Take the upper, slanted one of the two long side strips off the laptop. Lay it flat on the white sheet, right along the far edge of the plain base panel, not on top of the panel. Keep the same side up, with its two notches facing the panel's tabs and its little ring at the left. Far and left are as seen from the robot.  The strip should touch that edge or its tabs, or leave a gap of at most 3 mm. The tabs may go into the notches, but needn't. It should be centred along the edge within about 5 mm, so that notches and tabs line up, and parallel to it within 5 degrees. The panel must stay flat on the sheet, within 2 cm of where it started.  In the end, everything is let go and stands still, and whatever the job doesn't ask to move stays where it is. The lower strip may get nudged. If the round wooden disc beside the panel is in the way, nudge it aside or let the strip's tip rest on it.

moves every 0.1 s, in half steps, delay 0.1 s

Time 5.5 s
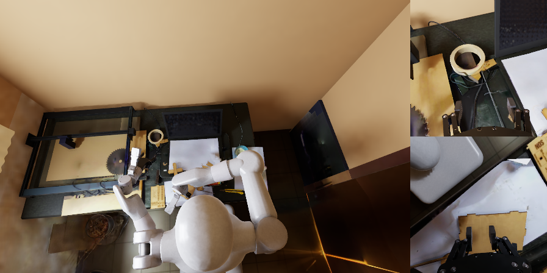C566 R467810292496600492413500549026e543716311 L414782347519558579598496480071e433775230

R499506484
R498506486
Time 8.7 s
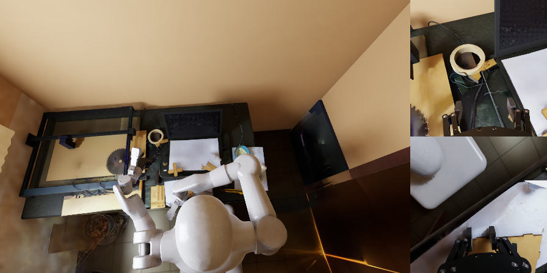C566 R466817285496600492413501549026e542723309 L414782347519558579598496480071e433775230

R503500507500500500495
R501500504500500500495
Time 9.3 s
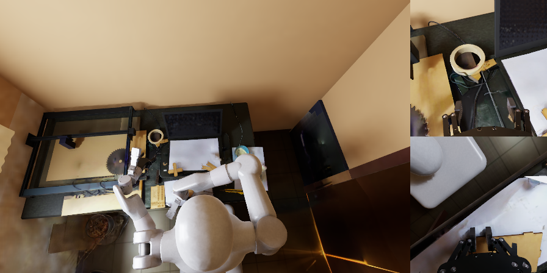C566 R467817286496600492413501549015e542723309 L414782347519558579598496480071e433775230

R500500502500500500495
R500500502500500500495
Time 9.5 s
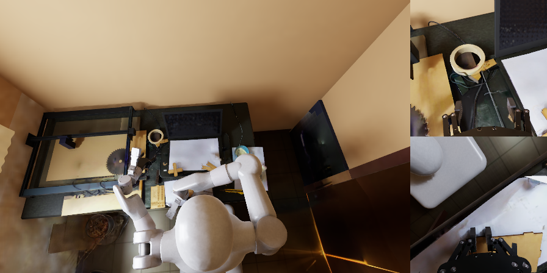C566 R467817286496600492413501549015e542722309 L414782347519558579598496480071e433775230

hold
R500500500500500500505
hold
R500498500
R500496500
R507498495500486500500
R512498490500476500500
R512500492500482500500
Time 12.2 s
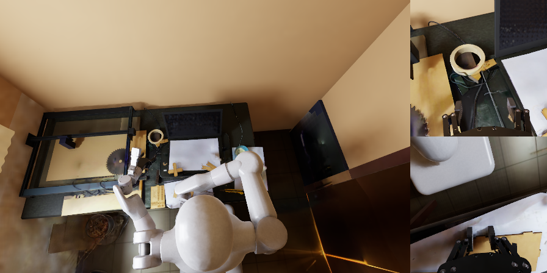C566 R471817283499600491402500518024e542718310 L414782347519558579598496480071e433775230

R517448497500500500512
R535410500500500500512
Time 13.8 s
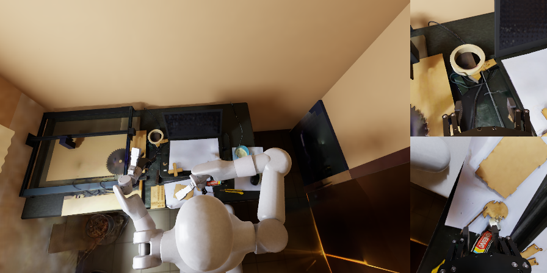C566 R492795297499600491445507583036e569707312 L414782347519558579598496480071e433775230

R524500537498540498500
R525502533498540498500
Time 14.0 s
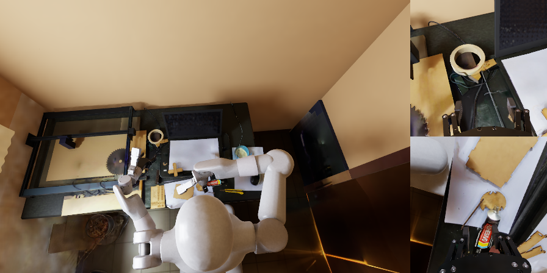C566 R495794301499600490460508591036e572708311 L414782347519558579598496480071e433775230

R526500537501540496500e508438499
R528496550503540494500e504436499
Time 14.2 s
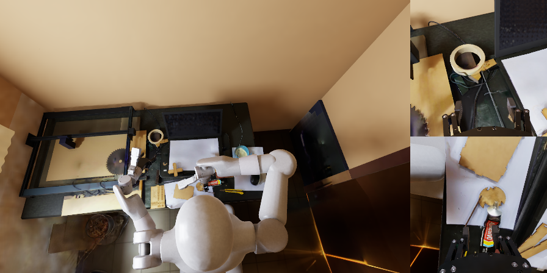C566 R497795302498599488473511596036e574706311 L414782347519558579598496480071e433775230

R527498553503540494500
R526500549503538494500
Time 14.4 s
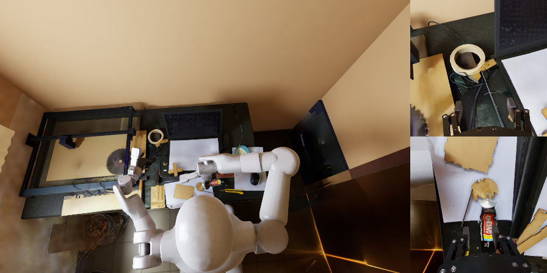C566 R500795307498599489487511599036e575700311 L414782347519558579598496480071e433775230

R525502543501538496500
R525502543501538496500
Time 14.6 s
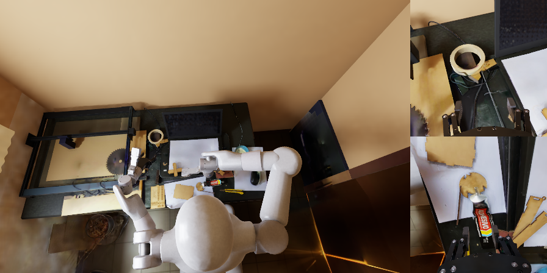C566 R502795311498599489501511599036e576698310 L414782347519558579598496480071e433775230

R525506543501540496500e509486495
R523506541501540496500
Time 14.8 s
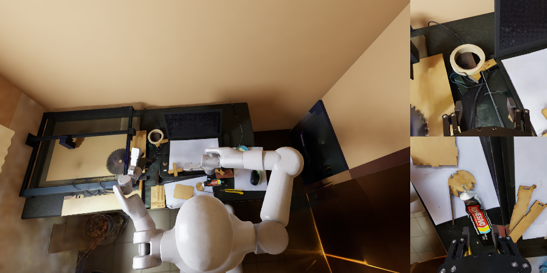C566 R504795314498599489515511598036e577697310 L414782347519558579598496480071e433775230

R523506543501538496500
R523506541501538496500
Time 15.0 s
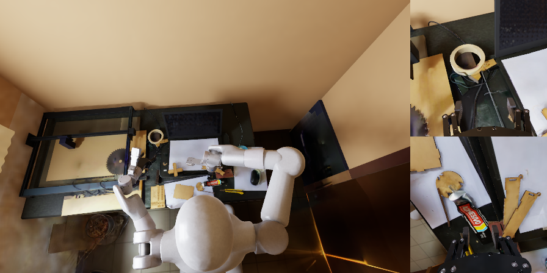C566 R506796317498599490526510596036e578696309 L414782347519558579598496480071e433775230

R524510539501540496500e488462498
R523508541501540496500e480454499
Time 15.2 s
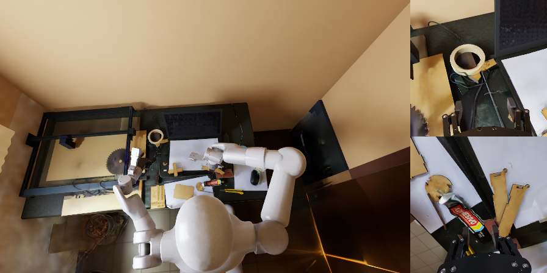C566 R508797321498599490539510592036e578696309 L414782347519558579598496480071e433775230

R523506545503522494500
R518508536502508498500
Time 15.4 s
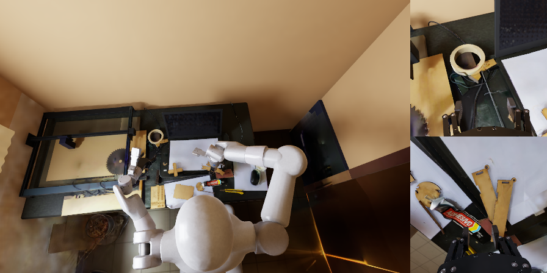C566 R511798325497599490554510584036e577691309 L414782347519558579598496480071e433775230

R512512522
R511512516498504500500e484482501
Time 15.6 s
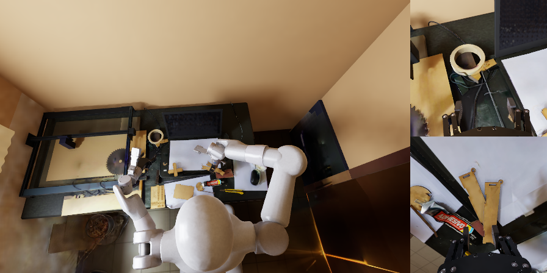C566 R512799329498600491555509583036e577691309 L414782347519558579598496480071e433775230

R510508514e478474500
R509502518
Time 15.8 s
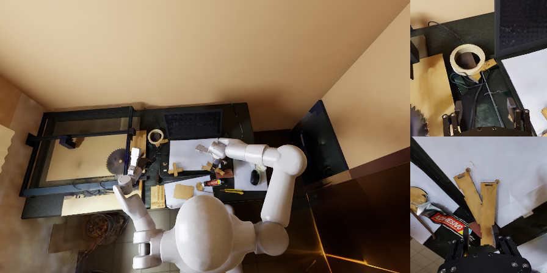C566 R513800329497599489556511582036e576691309 L414782347519558579598496480071e433775230

R507504517502502498500
R506506513
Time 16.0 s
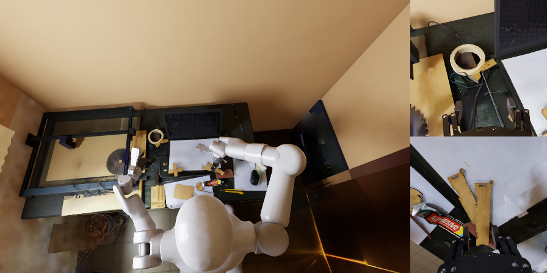C566 R514800331498599490557509582036e575689309 L414782347519558579598496480071e433775230

R506508511
R505506507e490492500
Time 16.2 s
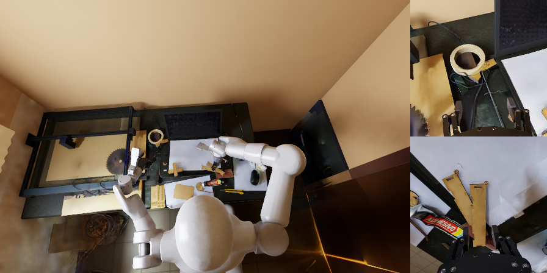C566 R515801333498600491557509582036e574689309 L414782347519558579598496480071e433775230

Re490490500
hold
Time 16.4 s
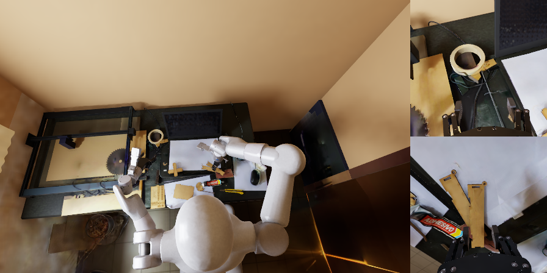C566 R516802333498600490557509581036e574689309 L414782347519558579598496480071e433775230

hold
hold
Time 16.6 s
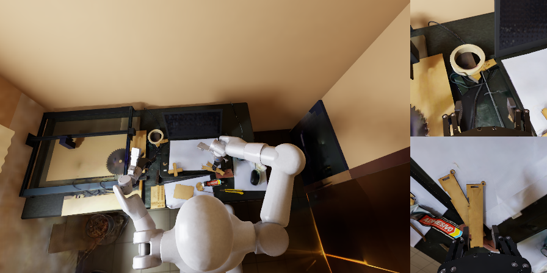C566 R516801333498600491557509582036e573688309 L414782347519558579598496480071e433775230

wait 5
R498504498500502500500
R496510497
R498512498
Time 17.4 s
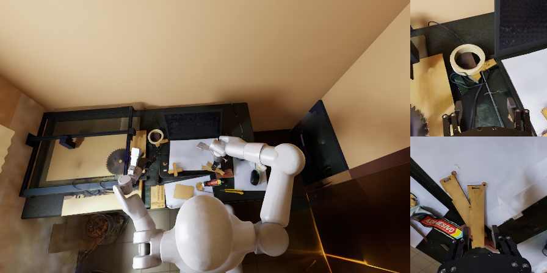C566 R515802333498600490558509581036e573688309 L414782347519558579598496480071e433775230

R499512496500502500500
R499514496
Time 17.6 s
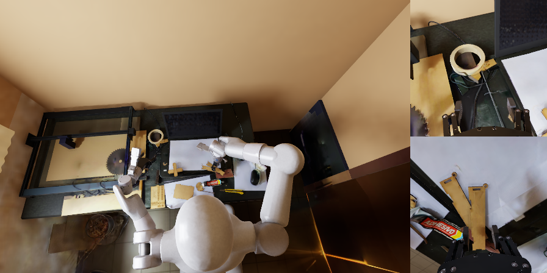C566 R515803333498600490558509581036e573689310 L414782347519558579598496480071e433775230

R499512496
R499512496498502500500
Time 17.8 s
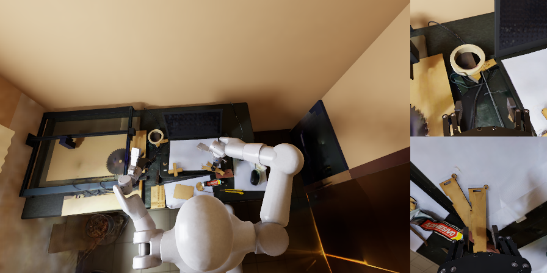C566 R514804332497600490559509580036e573689310 L414782347519558579598496480071e433775230

R500514498
R502512498
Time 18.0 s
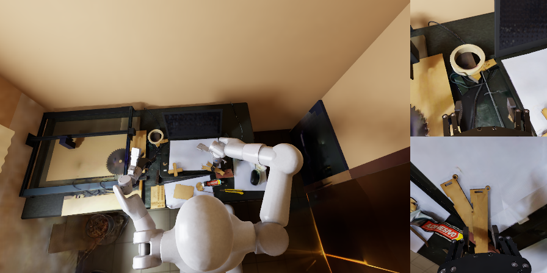C566 R514805332497599490559510580036e572690310 L414782347519558579598496480071e433775230

R502514498
R502514500
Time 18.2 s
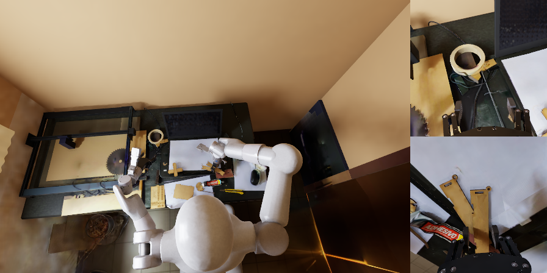C566 R514806332497599489559510580036e572691310 L414782347519558579598496480071e433775230

R502512500
R502508500
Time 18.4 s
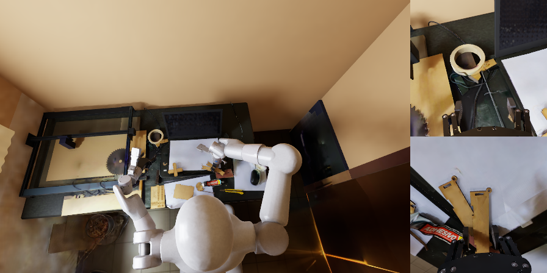C566 R514807332497599489560510580036e572691310 L414782347519558579598496480071e433775230

R502506500
R502506500
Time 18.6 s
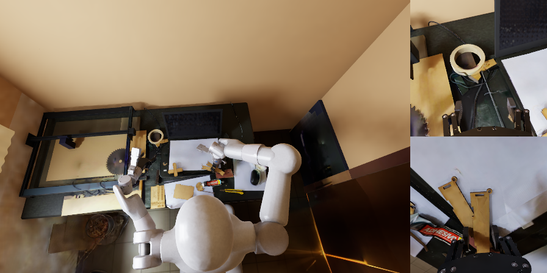C566 R514808331497599489560510580036e572692310 L414782347519558579598496480071e433775230

R502506502
R504506503
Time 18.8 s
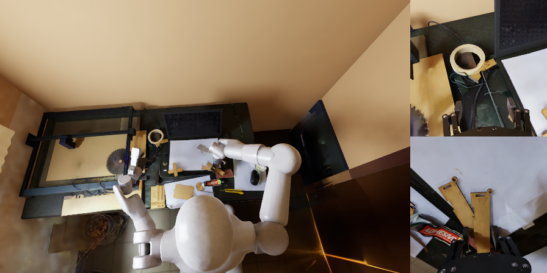C566 R514808331497599489560510580036e571692311 L414782347519558579598496480071e433775230

R502506500
R502506500
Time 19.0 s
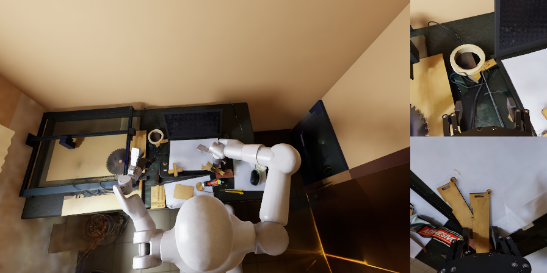C566 R514808332497599490559510580036e571692311 L414782347519558579598496480071e433775230

R502506500
R500500500
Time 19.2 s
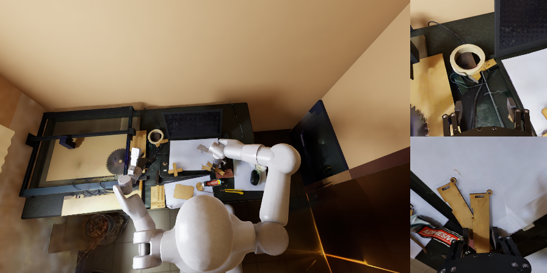C566 R514809332497599490560510580036e571692311 L414782347519558579598496480071e433775230

hold
R500498500
hold
R502500500500500500495
R504502503500500500495
R504502503500500500490
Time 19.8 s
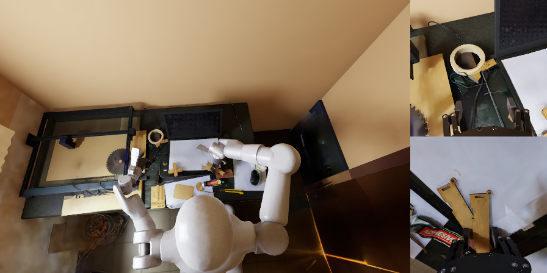C566 R514809332497599490559510580034e571692311 L414782347519558579598496480071e433775230

R502502500500500500490
R502500500500500500490
